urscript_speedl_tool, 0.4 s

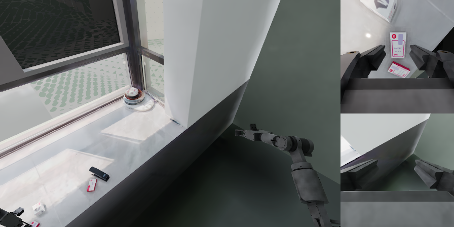R 452 733 648, 0 65 76, 100 -3 2, 74. L -672 925 197, 0 100 -1, 95 0 -30, 53. Base. Camera 970, 1 68 74, 100 -1 0

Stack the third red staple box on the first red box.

speedl(in_tool([0.000, 0.000, 0.000, 0.00, 0.00, 0.00]), a=5) # right
rq_move(0) # right
speedl(in_tool([0.007, 0.000, 0.064, -0.01, 0.00, 0.03]), a=5) # left
rq_move(69) # left
set_base([0.000, 0.000, 0.000])
